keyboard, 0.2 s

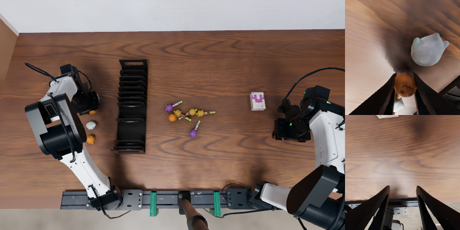R 384 778 198, 0 100 0, 99 0 -11, 50. L -351 879 338, 1 100 0, 93 -1 36, 30. Camera 899, -1 94 34, 100 1 0

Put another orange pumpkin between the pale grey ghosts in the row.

L> r1 x3
